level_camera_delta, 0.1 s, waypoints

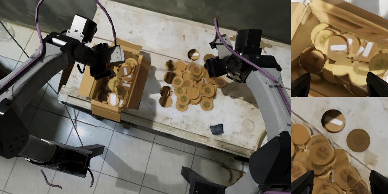R 262 682 281, -15 90 41, 94 1 34, 65. L -133 667 265, 45 89 9, 16 1 -99, 68. Camera 787, -1 98 21, 100 1 0

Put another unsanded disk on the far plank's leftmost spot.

R500501500499500500499 L513513504500500500499
